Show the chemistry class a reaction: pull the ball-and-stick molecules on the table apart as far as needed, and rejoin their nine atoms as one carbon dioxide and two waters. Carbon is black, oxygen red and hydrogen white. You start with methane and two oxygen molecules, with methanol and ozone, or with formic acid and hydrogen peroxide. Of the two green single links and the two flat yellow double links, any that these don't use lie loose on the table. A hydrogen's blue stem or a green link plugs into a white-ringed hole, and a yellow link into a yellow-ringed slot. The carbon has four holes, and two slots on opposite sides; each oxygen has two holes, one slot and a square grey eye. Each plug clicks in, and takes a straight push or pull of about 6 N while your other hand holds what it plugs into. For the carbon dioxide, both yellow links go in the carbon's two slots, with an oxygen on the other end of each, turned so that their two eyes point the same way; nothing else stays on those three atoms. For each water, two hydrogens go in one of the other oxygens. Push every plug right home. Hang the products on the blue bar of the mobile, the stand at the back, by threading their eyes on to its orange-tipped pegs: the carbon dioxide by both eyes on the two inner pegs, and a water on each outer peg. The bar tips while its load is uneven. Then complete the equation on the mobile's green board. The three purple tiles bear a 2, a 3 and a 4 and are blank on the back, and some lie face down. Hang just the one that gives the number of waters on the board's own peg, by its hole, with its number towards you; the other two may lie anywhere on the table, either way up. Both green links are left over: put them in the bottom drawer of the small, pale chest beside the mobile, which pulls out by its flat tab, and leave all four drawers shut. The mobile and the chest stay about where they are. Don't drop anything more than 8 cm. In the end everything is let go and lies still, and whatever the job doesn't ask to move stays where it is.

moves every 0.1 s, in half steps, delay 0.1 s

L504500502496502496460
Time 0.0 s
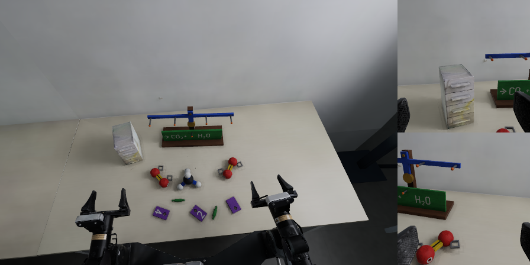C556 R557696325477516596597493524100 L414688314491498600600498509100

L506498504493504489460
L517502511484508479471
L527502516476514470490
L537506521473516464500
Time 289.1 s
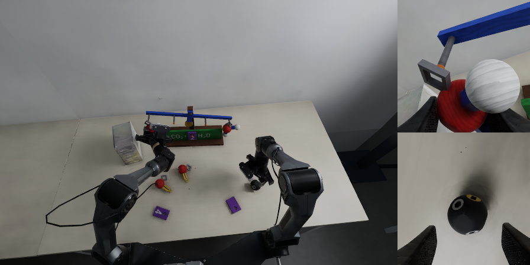C556 R560733340507596474458526587063 L437703391455527585581552527045

L499500516
L499500516
L501500514
L501500514
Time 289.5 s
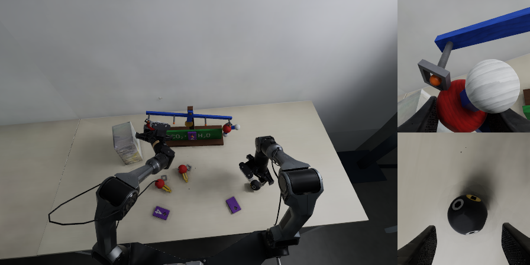C556 R560733340507596474458526587063 L436703394455527585581552527045

L501500514
L501500516
L501498512
L502506506
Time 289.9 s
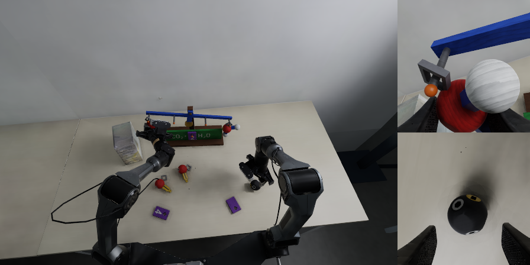C556 R560733340507596474458526587063 L436703397455527585581552527045

L502512502
L502516500
L502516500
L502512500
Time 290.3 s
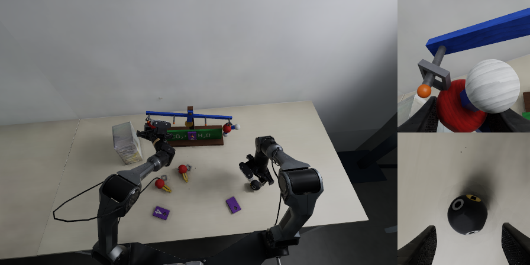C556 R560733340507596474458526587063 L436705397455528585581552527045

L502516500
L500518498
L500522498
L500522496
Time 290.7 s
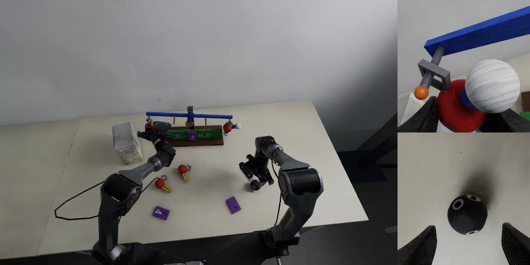C556 R560733340507596474458526587063 L437706397455527585582551527045

L500518496
L500518496
L500520496
L498522496
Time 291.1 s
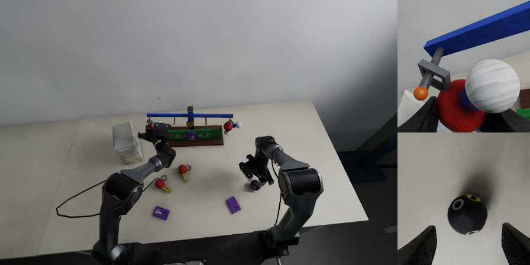C556 R560733340507596474458526587063 L437709397455528585582551527045

L498524496
L498518496
L498512494
L498506494
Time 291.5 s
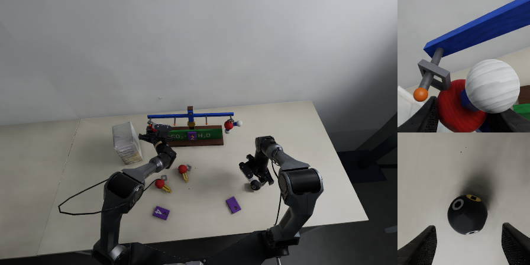C556 R560733340507596474458526587063 L437712398456528585582551526045

L498504494
L498504494
L498504494
L496504496
